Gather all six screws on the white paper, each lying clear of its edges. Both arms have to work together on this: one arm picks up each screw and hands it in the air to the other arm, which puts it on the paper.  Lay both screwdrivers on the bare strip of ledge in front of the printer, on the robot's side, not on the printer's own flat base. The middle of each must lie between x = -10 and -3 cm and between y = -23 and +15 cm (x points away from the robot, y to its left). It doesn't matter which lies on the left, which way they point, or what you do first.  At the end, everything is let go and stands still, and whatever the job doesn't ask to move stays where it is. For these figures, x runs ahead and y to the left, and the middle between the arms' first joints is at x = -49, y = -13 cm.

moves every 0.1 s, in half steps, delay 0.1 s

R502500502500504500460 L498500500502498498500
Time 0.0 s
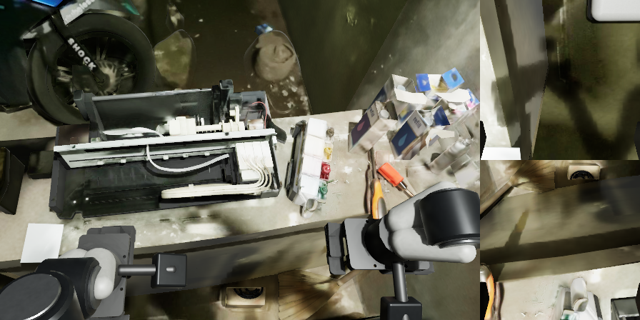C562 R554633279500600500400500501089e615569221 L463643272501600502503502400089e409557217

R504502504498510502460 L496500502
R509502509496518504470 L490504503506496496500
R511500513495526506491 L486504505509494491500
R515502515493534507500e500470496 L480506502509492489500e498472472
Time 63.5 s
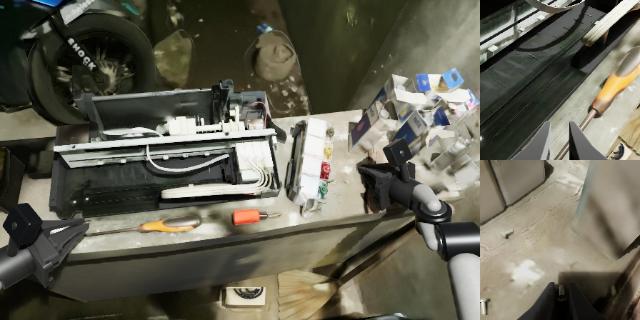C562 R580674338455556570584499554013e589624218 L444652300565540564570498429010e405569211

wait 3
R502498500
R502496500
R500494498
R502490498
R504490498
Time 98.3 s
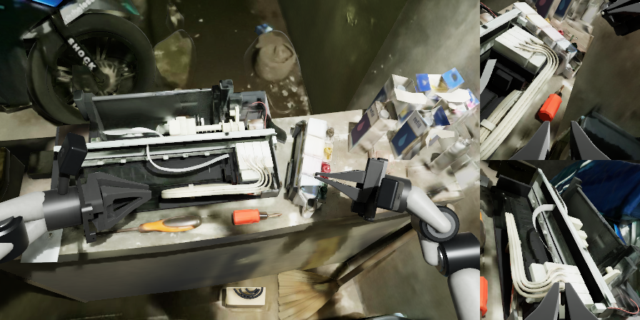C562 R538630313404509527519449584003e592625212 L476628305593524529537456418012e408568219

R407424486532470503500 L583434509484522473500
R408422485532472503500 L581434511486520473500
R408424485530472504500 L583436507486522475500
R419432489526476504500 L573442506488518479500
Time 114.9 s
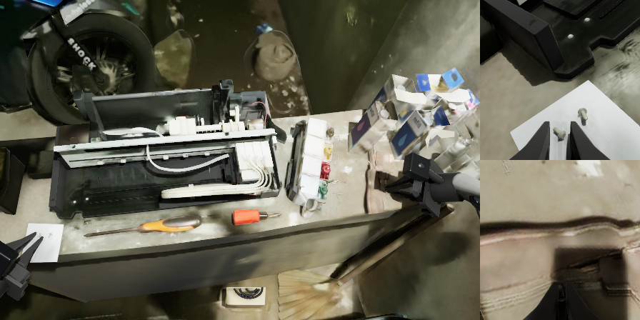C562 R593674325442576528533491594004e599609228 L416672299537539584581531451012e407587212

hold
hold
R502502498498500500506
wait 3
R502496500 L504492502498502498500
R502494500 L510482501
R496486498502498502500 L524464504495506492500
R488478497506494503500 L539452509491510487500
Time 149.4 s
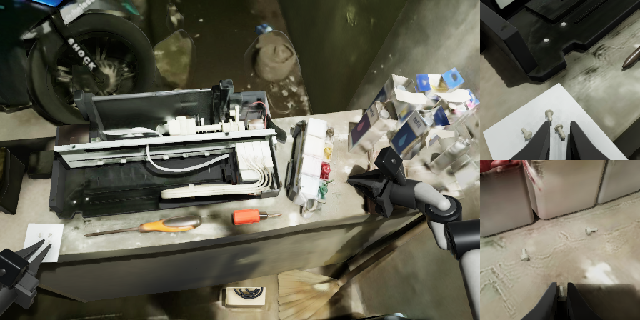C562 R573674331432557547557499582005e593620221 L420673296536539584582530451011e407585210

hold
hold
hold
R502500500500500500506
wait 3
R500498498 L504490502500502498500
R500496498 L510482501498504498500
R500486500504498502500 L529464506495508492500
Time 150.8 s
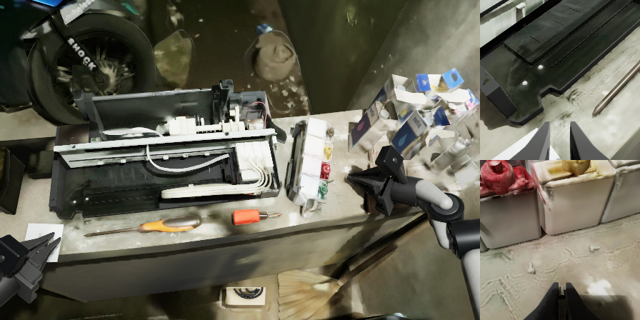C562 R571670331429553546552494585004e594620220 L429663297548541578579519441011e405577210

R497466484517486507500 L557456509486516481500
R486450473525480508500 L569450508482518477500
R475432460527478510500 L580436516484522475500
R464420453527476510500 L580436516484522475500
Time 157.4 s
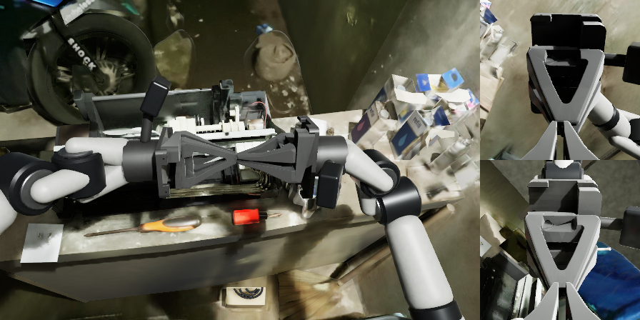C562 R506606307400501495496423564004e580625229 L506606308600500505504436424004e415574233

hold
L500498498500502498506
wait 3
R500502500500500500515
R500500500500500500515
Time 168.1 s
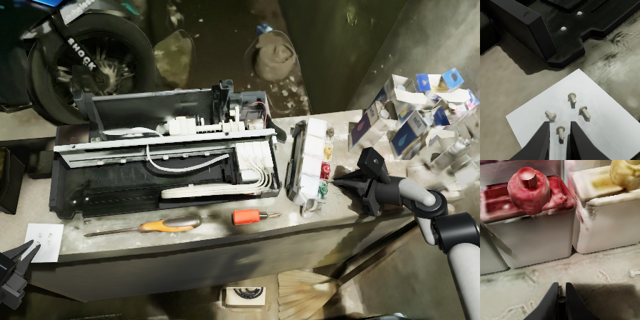C562 R564674330428557539547499588004e592619223 L416672296537540584581530450012e406585210

R500484500504498502500 L528466504493506493500
R504476498508494503500 L541450511491510487500
R507470493512492505500 L549446514491514485500
R511464493515490507500 L549452512489514485500
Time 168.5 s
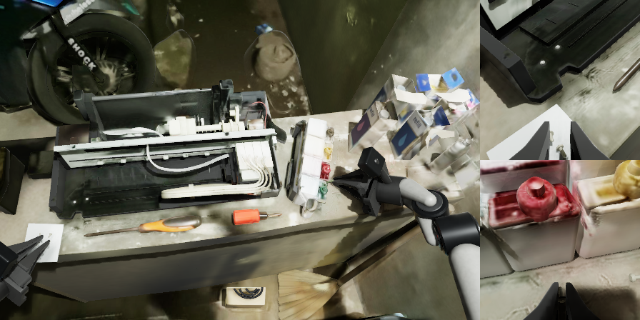C562 R564672329427556539546497589004e593619222 L423666297546540579579523443012e405579209

R507466491513488507500 L547462506489512485500
R505454484519484508500 L559456507486514481500
R504438474525480510500 L571448508482518477500
R495424462527478510500 L581436513482520475500
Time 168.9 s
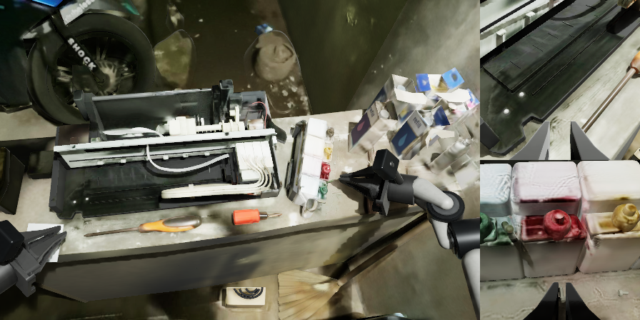C562 R565664327420547538537488592004e595619220 L434657298559541569574507433012e405573209

R480414457529478512500 L580436516482520477500
R466414459529476512500 L579440512482520475500
R455422460527476510500 L581440511482520475500
R437428469529476512500 L581440513484520475500
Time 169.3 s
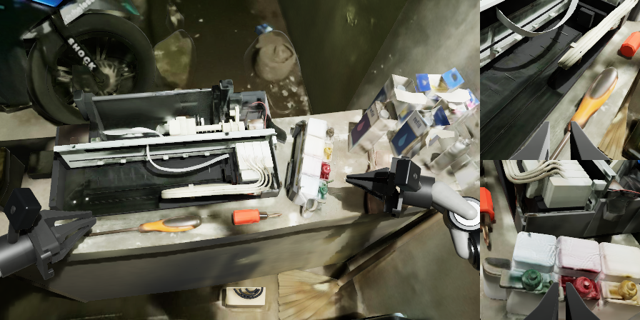C562 R559647319412534533524472593004e597620214 L450645300575538554563485423012e405567210

R428430478529478512500 L588434515484522473500
R418432483529478512500 L586434515484522473500
R408430481531476513500 L588436515484522475500
R412430485531476511500 L587436513484522475500
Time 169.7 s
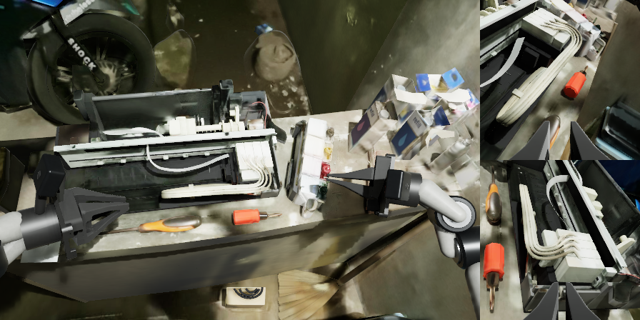C562 R545635314405521524513456589004e595622213 L466634303588529537546465419012e406567214

R415426487531476509500 L589434511484522473500
R415424487533476509500 L589434511482522473500
R414426485533476511500 L587436513482522473500
R414428485531476511500 L584436515484520475500
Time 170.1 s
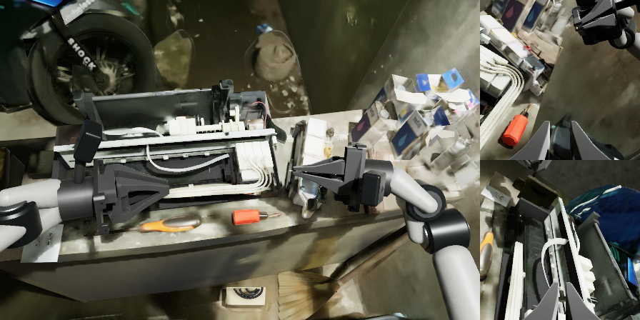C562 R527622311401510511503440580004e589624219 L484621305597516520525448418012e408570221

R415430487531478509500 L581438513484520477500
R427438490525484508500 L575444510486516481500
R439448491521486506500 L565450509491512485500
R459464493514492503500 L545466506495508490500
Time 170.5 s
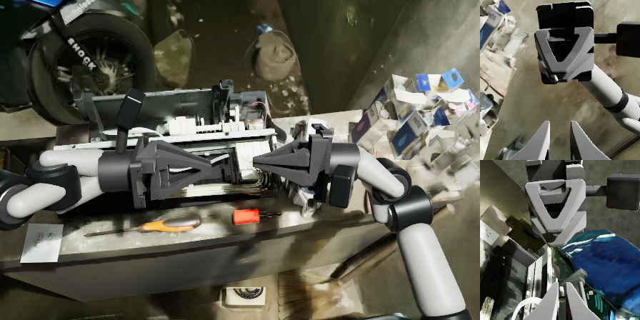C562 R511610308400502499498427568004e582625226 L499610307600503506507437422012e413573229

R474474496508496501500 L529478506498504496500
R490486499 L512490503
R496490498 L502494502
R500492500
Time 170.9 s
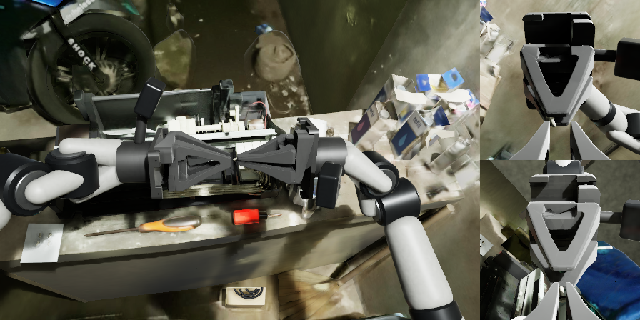C562 R506607308400501496497424565004e580625228 L504606308600499503502437423012e415574232

R500492500
R500492500
R500492500
R500494500
hold
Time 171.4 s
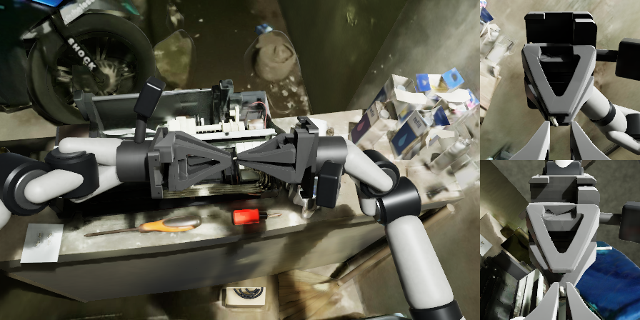C562 R506606308400501496496423564004e580625229 L504606308600499503502436423012e415574232

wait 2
L506500500
L510502497
L508502495
L508502495
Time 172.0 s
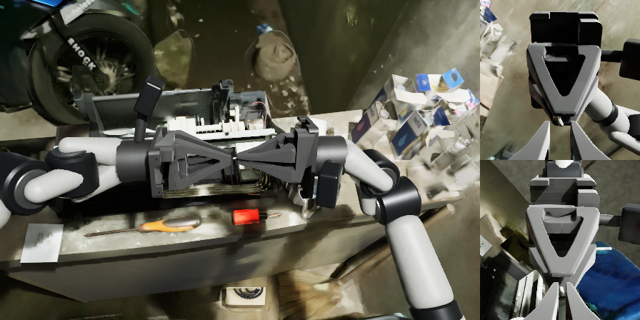C562 R506606308400501495496423564004e580625229 L504607308600500504504436423012e415574232

L510502497
L512500497
L512500497
L506502498
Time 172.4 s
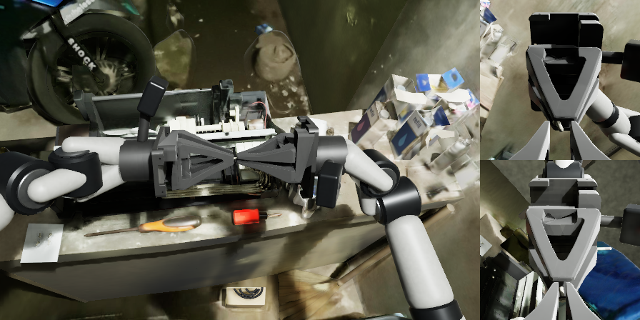C562 R506606308400501495496423564004e580625229 L505606308600500504504436423012e415575233

L506500496
L504500496
L504500496
L504500496
L504502496
L504502496
L504500498
L504500498
L504502496
L504502496
L504500498
L504500498
L504502496
L504502496
L504502498
L504500498
L504502498
L504502496
L502502496
hold
L504500498
L504500498
L502502496
L502502496
L506502498
L510502497
L508502497
L506500498
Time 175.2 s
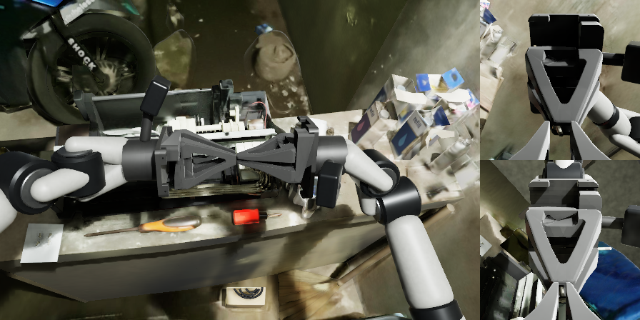C562 R506606308400501495496423564004e580625229 L506606308600500504504436423012e415575233

L504500498500500498495
L504502496500500498495
L506502496500500500495
L506500496500502500495
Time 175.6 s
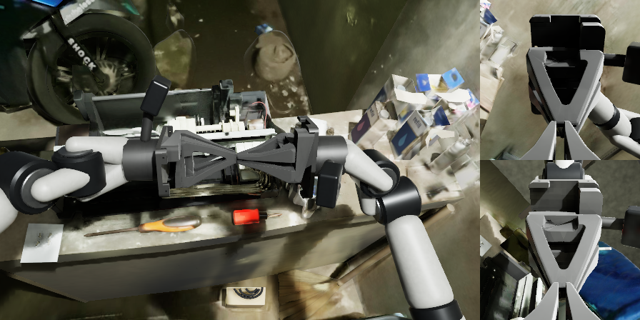C562 R506606308400501495496423564004e580625229 L506606309600500505504436423004e415575233

L505502494
L504502496
L504500496
L504500496500500498506
L506502496
L506500496
L503502494
L506500496
L506500496
L503502494
L505500494
L505500494
L506500496
L506500496
L505502494
L505502494
L504502496
L504502496
L504502496
L503502494
L506502496
L504502496
L503502494
L504500496
L504502496
L504502496
L506502496
L504502496
R500500500500500500515 L504500496
R500500500500500500515 L504500496
R500500500500500500509 L504502496
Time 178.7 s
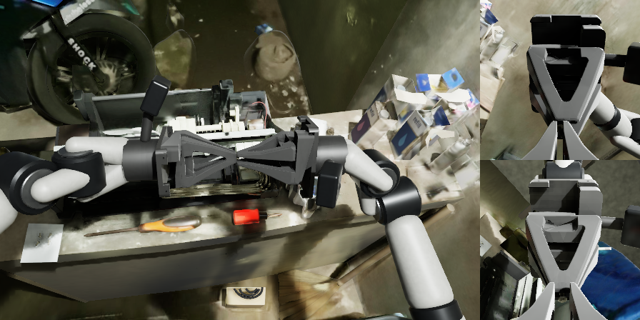C562 R506606308400501496496423564013e580625229 L506606309600500505504436423003e415575233

L504502496
L504500496
L504500496
R508508503 L494502495
R517512507498502498500 L481504494500500502500
R533526513490510497500 L461516493505496508500
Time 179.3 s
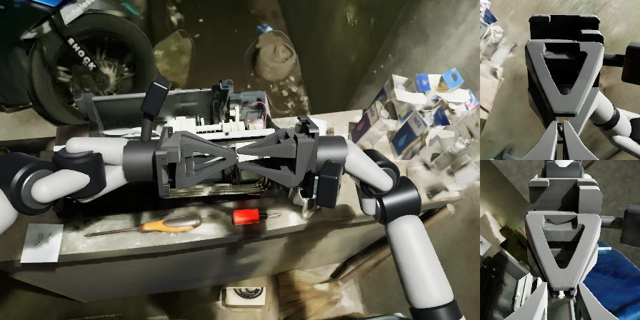C562 R506607308400501496497423564018e580625228 L506606308600500505504436423003e415575232

R547534516484516497500 L445526492509492511500
R553544516478520498500 L439538491511488515500
R551544514476520498500 L439546487512486519500
R541530511484516499500 L453538490509488515500
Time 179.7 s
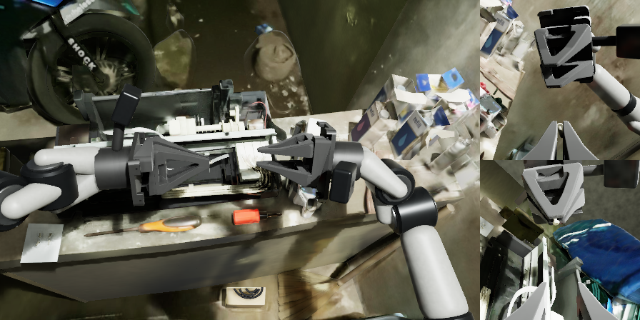C562 R515613312400504507502430572018e583626224 L495611308599507512514442420003e411571227

R541530511484518497500 L451538492511486515500
R545534514478522498500 L447544492514484519500
R543532513482518497500 L455540490509488517500
R541534509482516497500 L451540492509486517500
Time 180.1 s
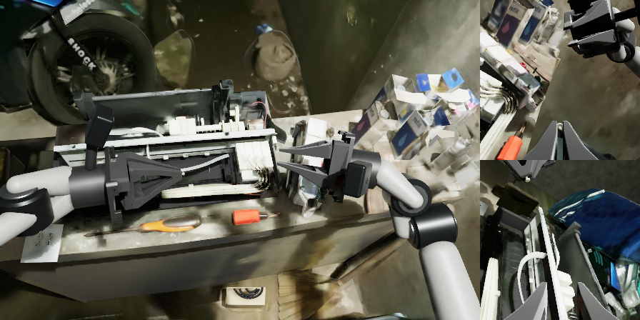C562 R524619315402507519511440579018e587626219 L485618307596517524529451418003e408568221

R545534514478520498500 L447540490514484519500
R541530513482518497500 L455540488509488515500
R539532509482518497500 L453540490509488517500
R545534512478522498500 L447540492514484519500
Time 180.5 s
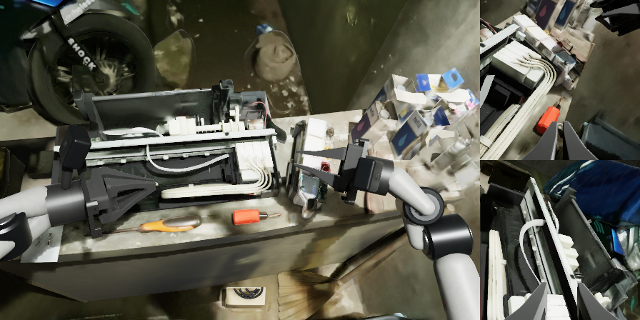C562 R532625318406513530520450584018e589626214 L475625306590526535543462418003e406566216

R541532511482518499500 L455536490511486515500
R537532509482518499500 L453542488509488517500
R545536514478522498500 L449542490514486519500
R541530511484518497500 L455538490509486515500
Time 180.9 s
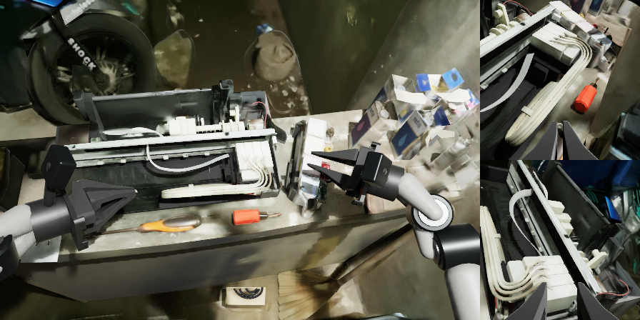C562 R540631321411519542532462587018e591626211 L466632306582532547555476420003e406565213

R539530509484516497500 L453540488509486515500
R545536512478520498500 L443542493514486519500
R541528513482518497500 L449540490509488517500
R537528511484518497500 L449544488507486517500
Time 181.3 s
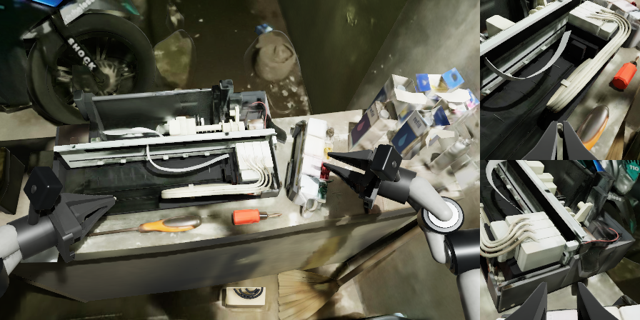C562 R549638324418527550543472586018e593625209 L457639305573537558565489425003e405566211

R545534514480522498500 L445542490514484519500
R541530513482518497500 L451540490509486517500
R539530513482518497500 L453544486507486515500
R548536518480522498500 L447540490514486519500
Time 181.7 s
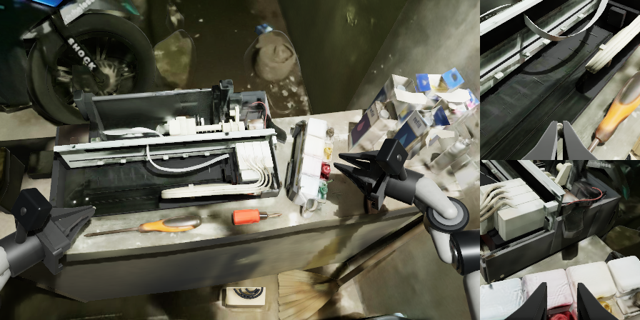C562 R556644327425536556553482583018e594624209 L447647304561540568573503432003e405568210

R543528516484518497500 L453538490509488517500
R542526519484518497500 L455540488509488515500
R546532522480522496500 L453542488513486517500
R538530519484518497500 L457542487509488513500
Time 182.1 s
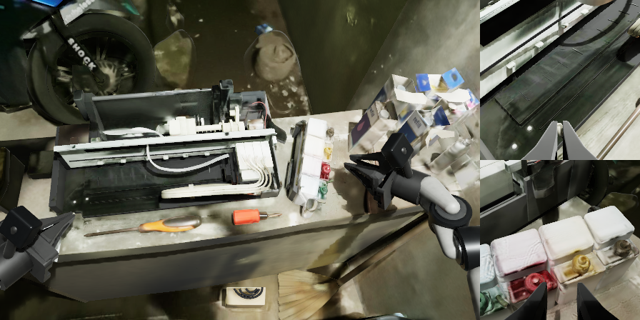C562 R565651330434545560564492576018e594624211 L436654303548541578579518441003e405571209

R520534520488512497500 L462540481507492509500
R514548527488512497500 L458538477509492511500
R508544525490510499500 L458538477507492509500
R500536522494506498500 L472538474
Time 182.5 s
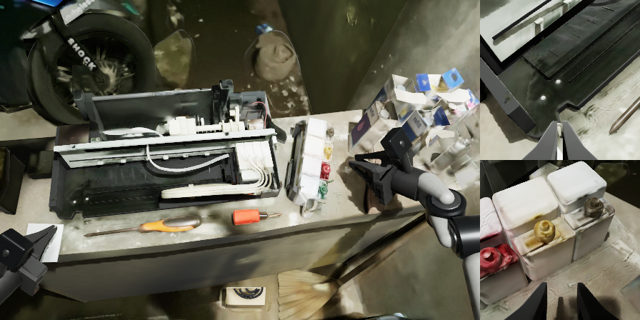C562 R569659335441552562571498570018e593623215 L426662299539540583581528449003e405576209

R494534523 L482530479502500502500
R490532519498504500500 L482526479
R491526517 L486524481
R495514510 L493514489
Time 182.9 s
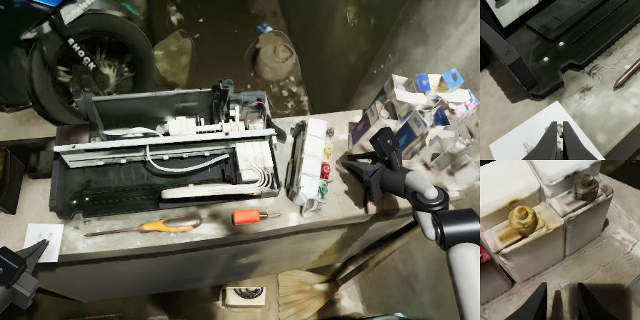C562 R568666338443554562573500568018e590623220 L422668295537540584582530451003e405580209

R497512508 L497510492
R497514508 L500510494
R497516506 L497512492
R496512504 L501512490
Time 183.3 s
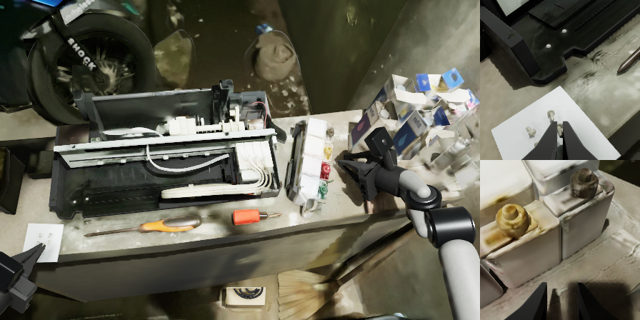C562 R567668340443554562574500568018e588623222 L420670294536539585582530451003e405582209

R498510504 L501510492
R496510504 L500508494
R496508504 L502508494
R500510502 L504508496
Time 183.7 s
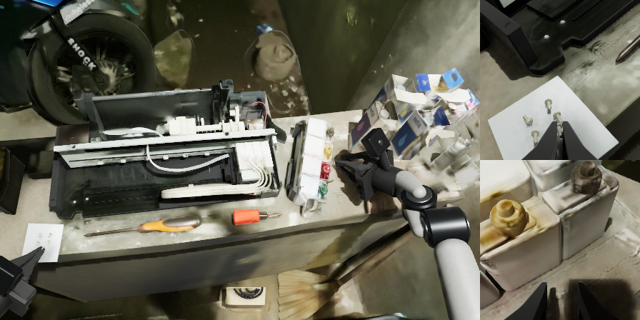C562 R567670341443554562574500568018e587624223 L419671293536539585582530451003e406583209

R500510502 L504508498
R500508500 L504506498
R500504500 L504502498
L504502496
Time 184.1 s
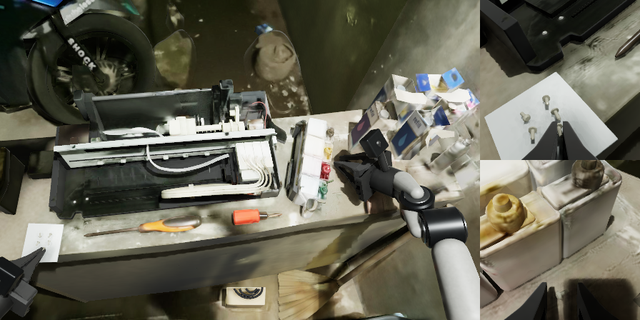C562 R567671341443554562574500568018e587624223 L419672293536539585582530451003e406584209

L504502498
L504502498
L504502498
L502502496
L502502496
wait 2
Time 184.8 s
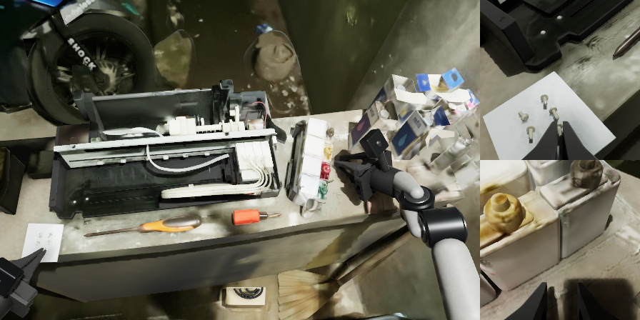C562 R567671341443554562574500568018e587624223 L420672292537539584582530451003e406584209

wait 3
R496504502 L500500500500500502514
R495506506 L500500500500500502508
R494504504
R492500505
R493502507
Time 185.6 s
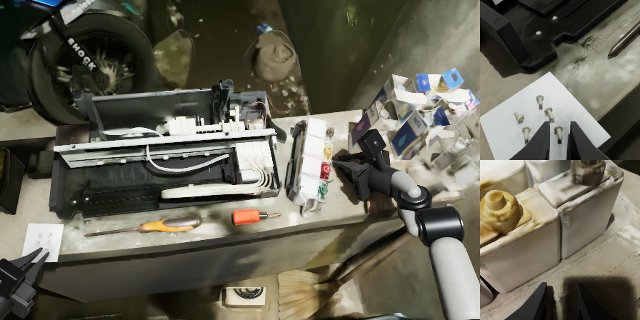C562 R566672342444554562574499568018e586624224 L420673292537539584581531450011e406584209

R492504505
R496502502
hold
R500502500
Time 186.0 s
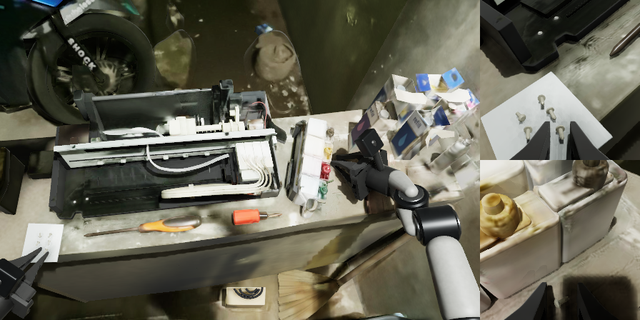C562 R566673342443554562574499568018e586624225 L420672292537539584581531450011e406584209

R498502500
R498504500
R498504500
hold
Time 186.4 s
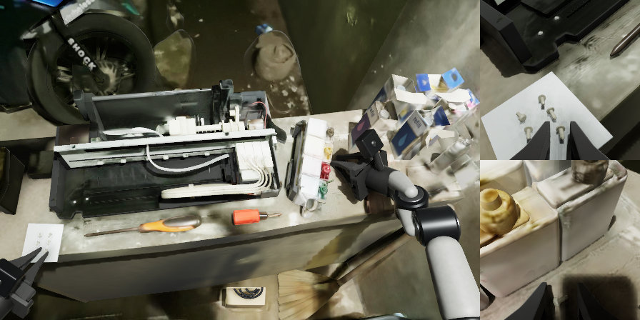C562 R566674342444554562574499568018e586624225 L420672292537539584581531450011e406584209

R498502500
hold
hold
hold
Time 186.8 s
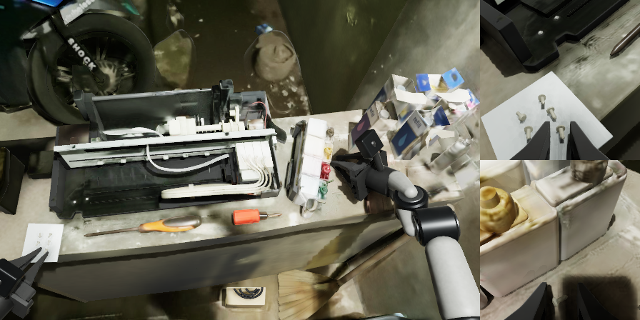C562 R566674343443554562574499568018e585624225 L420673292537539584581531450011e406584209

hold
R496500500
R494496500
R496496500
hold
R498498500
hold
R498500500
hold
R498502500
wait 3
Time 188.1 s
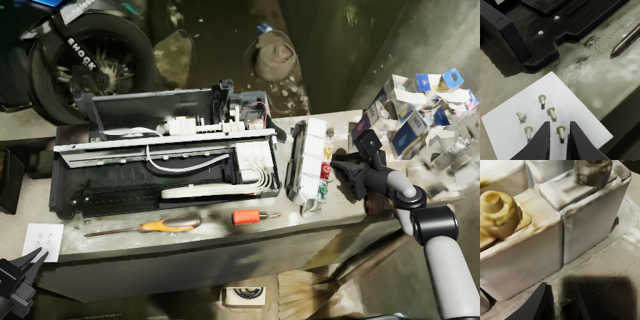C562 R565674343443554562574499568018e585624225 L420673292537539584581531450011e406584209

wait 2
R500504500
R500504500
R500504500
R500504498
R500504498
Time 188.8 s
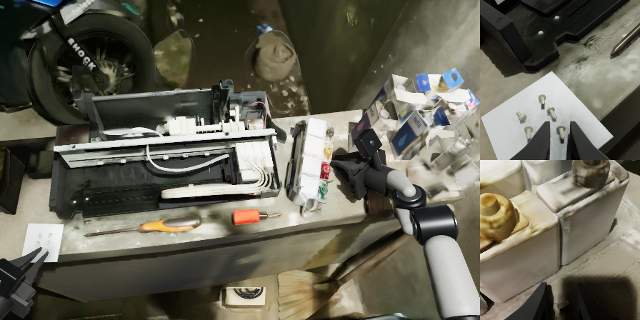C562 R565674343443554562574499568018e585624226 L420673292537539584581531450011e406584209

R500504498
R500504498
R500504498
R500504496
R500504496
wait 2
R500498498
R502494498
R502494498
R498494498
R500498498
hold
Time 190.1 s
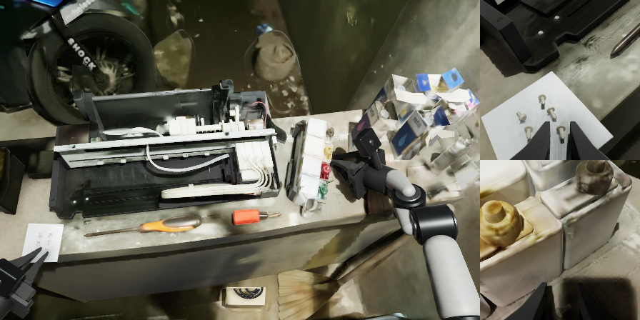C562 R565673343443554562573499568018e585624226 L420673292537539584581531450011e406584209

R502500500
hold
R500500500
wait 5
R504498500
R508498497
R506496498
R504498498
R502498500
R502500500
hold
R502500500
R502502500
hold
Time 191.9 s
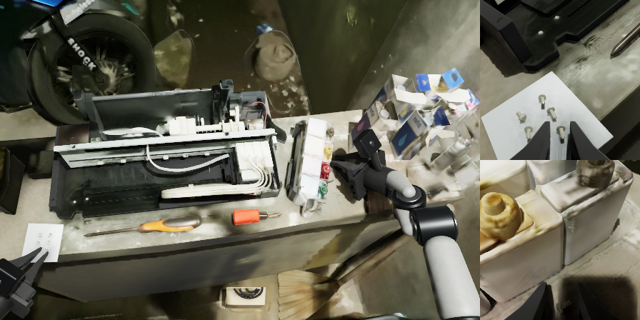C562 R565674343443554562573499568018e585624225 L420673292537539584581531450011e406584209

hold
hold
hold
hold
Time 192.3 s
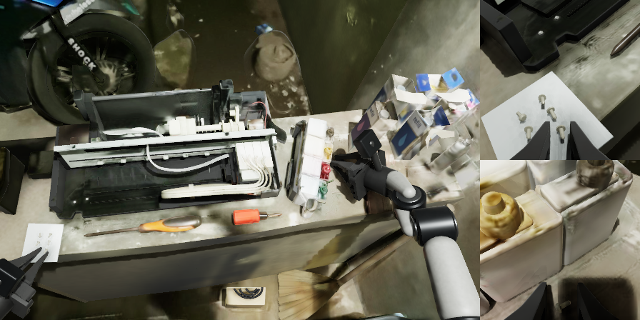C562 R565674343443553562573499568018e585624225 L420673292537539584581531450011e406584209

R502500500500500500495
R502500500500500500495
R502500500500500500493
R502500500500500500495
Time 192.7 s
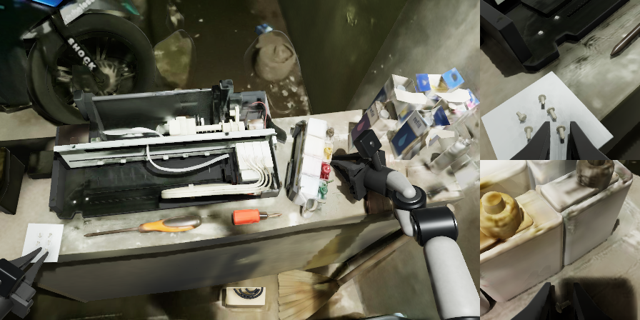C562 R565674343443553562573499568012e585624225 L420673292537539584581531450011e406584209

R502500500500500500495
R502500500500500500495
R500500500500500500495
R500500500500500500495
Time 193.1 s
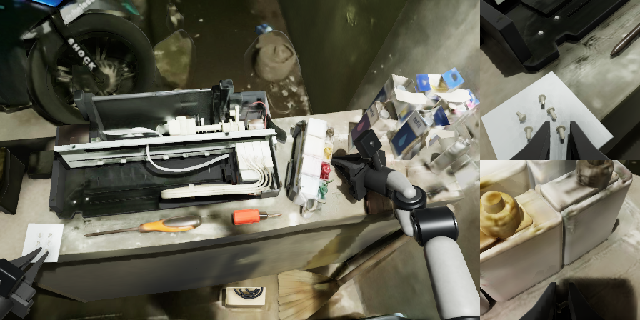C562 R565674343443553562573499568007e585624226 L420673292537539584581531450011e406584209

R500500500500500500506
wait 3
R502498498
R502496496500498500500
R503494490500488500500
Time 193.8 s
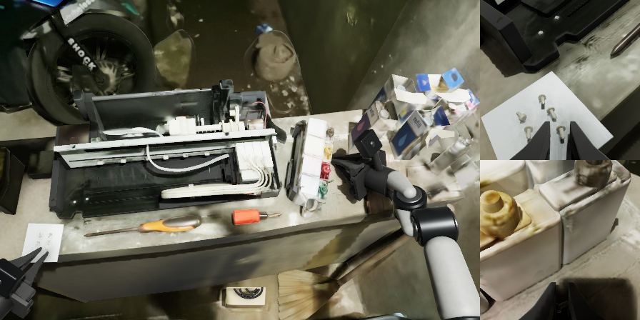C562 R565674343443553562573499568007e585624225 L420673292537539584581531450011e406584209

R506492481500480500500
R514492475500474498500
R516494471500470498500
R516494473500470500500
